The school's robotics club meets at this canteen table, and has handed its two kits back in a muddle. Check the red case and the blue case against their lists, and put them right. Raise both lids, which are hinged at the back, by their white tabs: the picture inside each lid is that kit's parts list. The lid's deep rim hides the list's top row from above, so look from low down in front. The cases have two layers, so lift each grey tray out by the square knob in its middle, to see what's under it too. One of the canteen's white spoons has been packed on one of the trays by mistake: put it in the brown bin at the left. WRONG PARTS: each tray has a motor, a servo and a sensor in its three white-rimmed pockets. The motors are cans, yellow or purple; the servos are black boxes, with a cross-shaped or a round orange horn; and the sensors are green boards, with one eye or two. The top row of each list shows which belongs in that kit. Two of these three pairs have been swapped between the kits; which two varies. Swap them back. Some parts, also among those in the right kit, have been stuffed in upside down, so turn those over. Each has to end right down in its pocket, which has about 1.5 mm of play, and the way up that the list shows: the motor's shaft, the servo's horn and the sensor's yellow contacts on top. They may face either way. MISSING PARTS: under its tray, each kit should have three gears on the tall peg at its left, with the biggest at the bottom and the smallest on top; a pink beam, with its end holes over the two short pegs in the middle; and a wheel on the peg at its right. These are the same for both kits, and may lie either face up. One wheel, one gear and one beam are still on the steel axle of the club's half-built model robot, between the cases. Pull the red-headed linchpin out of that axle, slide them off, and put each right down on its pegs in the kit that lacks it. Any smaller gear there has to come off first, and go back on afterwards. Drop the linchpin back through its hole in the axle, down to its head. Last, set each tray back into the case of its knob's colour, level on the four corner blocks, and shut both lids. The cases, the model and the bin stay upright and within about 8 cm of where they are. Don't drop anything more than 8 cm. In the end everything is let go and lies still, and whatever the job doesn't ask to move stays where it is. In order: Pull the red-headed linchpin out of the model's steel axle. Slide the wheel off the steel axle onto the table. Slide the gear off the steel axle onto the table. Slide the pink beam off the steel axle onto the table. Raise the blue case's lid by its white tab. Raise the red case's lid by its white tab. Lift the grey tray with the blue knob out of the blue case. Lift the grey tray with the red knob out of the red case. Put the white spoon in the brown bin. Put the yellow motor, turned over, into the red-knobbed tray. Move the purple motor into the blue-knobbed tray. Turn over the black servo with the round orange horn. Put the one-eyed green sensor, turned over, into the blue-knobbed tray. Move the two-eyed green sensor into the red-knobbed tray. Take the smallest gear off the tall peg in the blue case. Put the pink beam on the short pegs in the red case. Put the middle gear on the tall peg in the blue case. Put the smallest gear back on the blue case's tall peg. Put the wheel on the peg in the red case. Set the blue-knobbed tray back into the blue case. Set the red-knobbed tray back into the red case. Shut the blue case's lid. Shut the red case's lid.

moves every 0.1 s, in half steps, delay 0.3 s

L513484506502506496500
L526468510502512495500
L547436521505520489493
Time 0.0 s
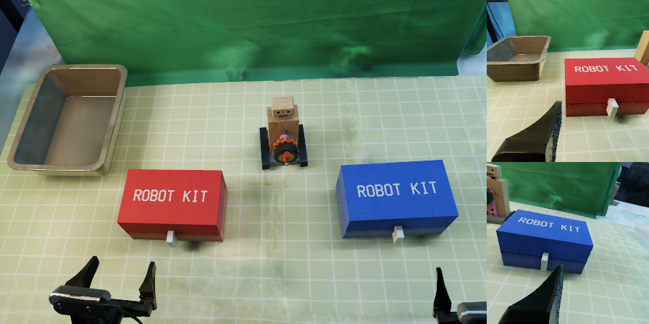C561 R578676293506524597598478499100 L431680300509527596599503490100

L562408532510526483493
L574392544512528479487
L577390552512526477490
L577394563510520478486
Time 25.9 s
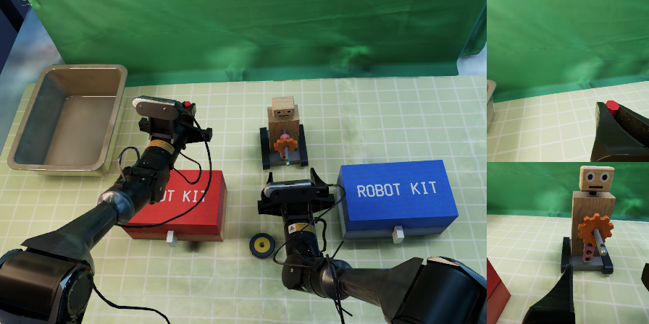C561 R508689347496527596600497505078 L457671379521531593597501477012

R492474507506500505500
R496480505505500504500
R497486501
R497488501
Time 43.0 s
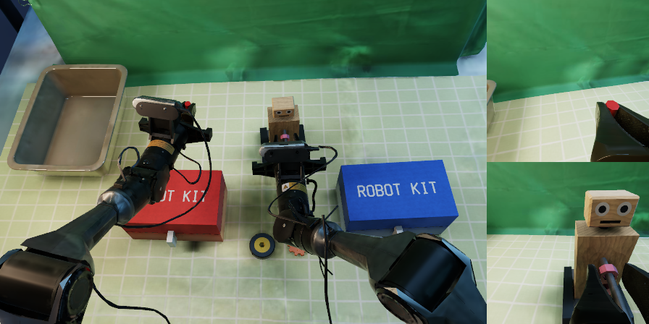C561 R506685367497523597600500503035 L457671379521531593597501477012

R499504502498498499481
R500504500498498499484
R500504500498500499484
R501504498498500499484
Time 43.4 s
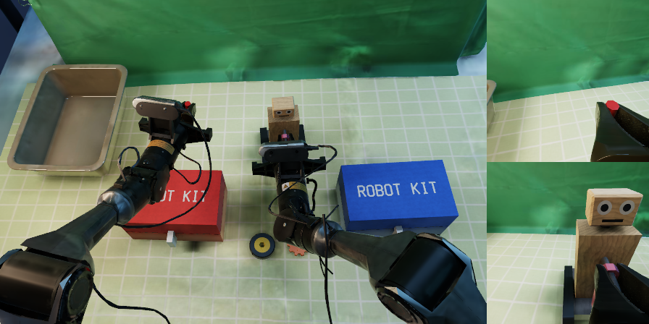C561 R506686367496523597600499504017 L457671379521531593597501477012

R500502480
R499502462
R502502437
R503504420499500502490
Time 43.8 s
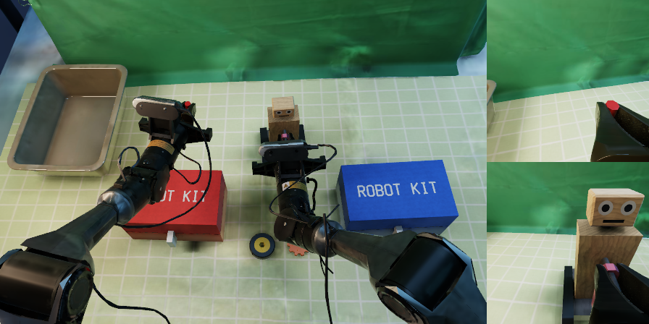C561 R506686367496523597600498504017 L457671379521531593597501477012

R505504410
R505504410
R505502410
R504502412497498503490
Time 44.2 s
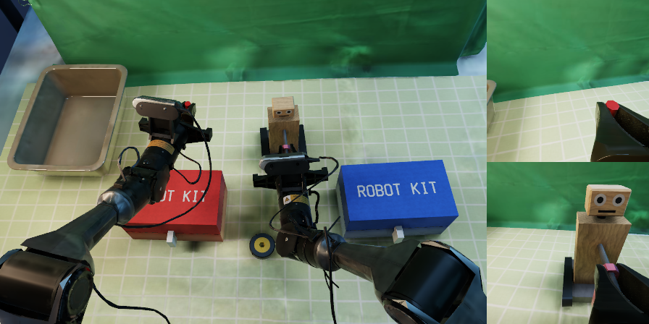C561 R506686356495523597600497505017 L457671379521531593597501477012

R497492429493486497490
R493474451493476492490
R481462463494466489490
R469462466494460484490
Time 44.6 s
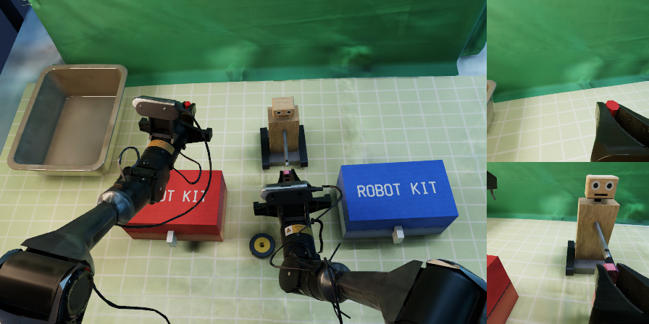C561 R505687343492527596600497509017 L457671379521531593597501477012

R464466464496456480490
R462470463498456479490
R463472461501456478490
R463472460501456478490
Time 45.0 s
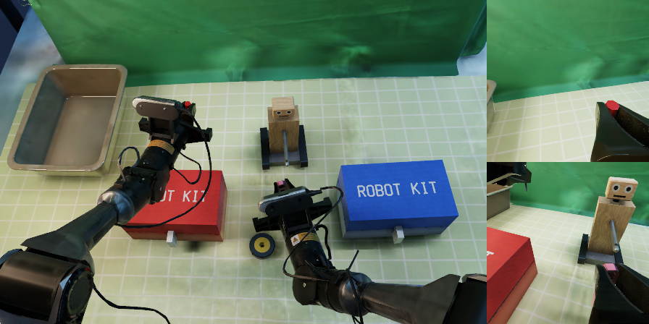C561 R501683338475533591595491530017 L457671379521531593597501477012

R466472459504456477490
R468474459504456477490
R470478458506458476490
R472482459506458476490
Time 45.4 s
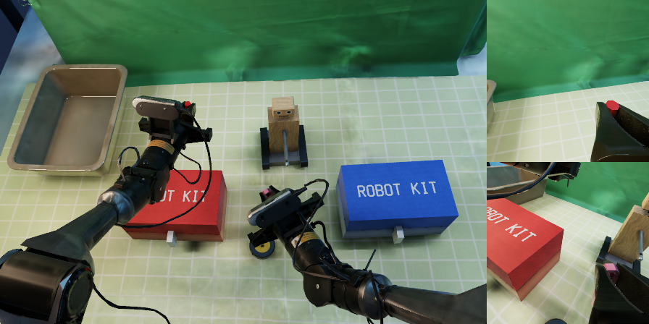C561 R493679330455539580581480556017 L457671379521531593597501477012

R476484461507460475490
R477484463507460475490
R478484466509460475490
R479484469511462476490
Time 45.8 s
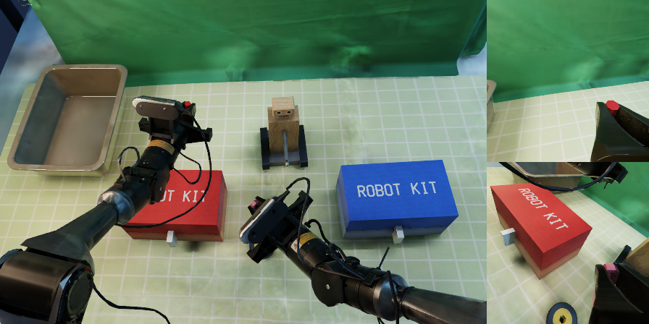C561 R488679324444546569563470571017 L457671379521531593597501477012

R483488470511462474490
R484490471511462474490
R489494475510462474490
R491500476510464474490
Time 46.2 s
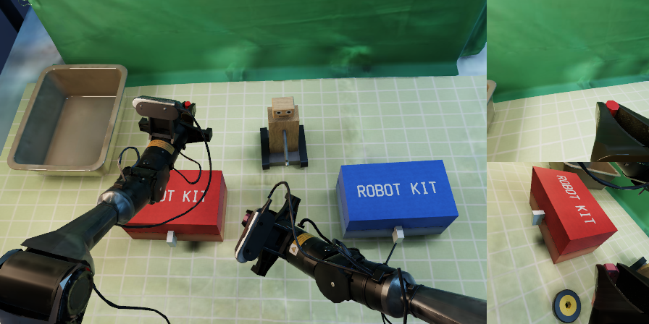C561 R485680317437555555537459584017 L457671379521531593597501477012

R496504480510464472490
R497508483509464471490
R502512486507464470490
R503520488505466469490
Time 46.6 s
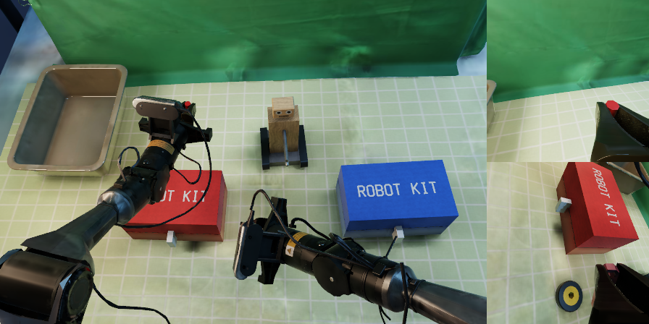C561 R483682313436563544513452587017 L457671379521531593597501477012

R507526490506466468490
R510528493507466466490
R514530498507468466490
R515530500507468466490
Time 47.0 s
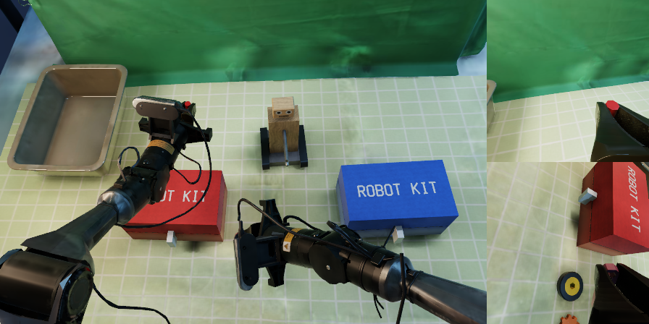C561 R484686310442575532483450585017 L457671379521531593597501477012

R517530506505468465490
R520530509503468464490
R523530512503470464490
R526530516503470464490
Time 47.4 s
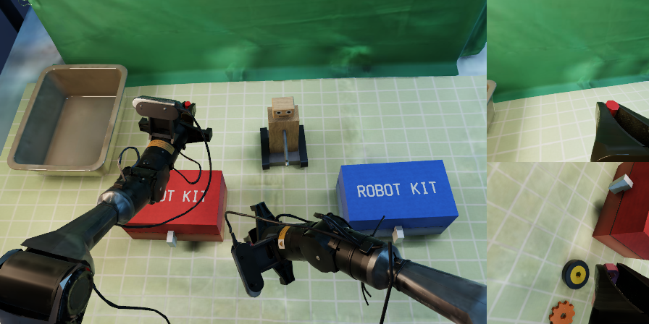C561 R487692310453585524457454578017 L457671379521531593597501477012

R528530521503470464490
R529528524502470461490
R531526529502470461490
R531526534500472461490
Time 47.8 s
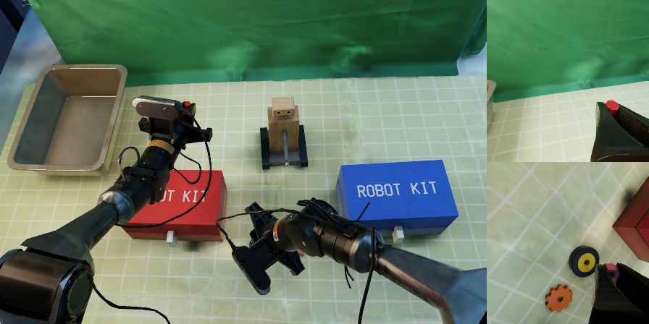C561 R492697312468593517436465568017 L457671379521531593597501477012

R531524543500472461490
R532524547501472459490
R527524552502474461490
R521522551502480466490
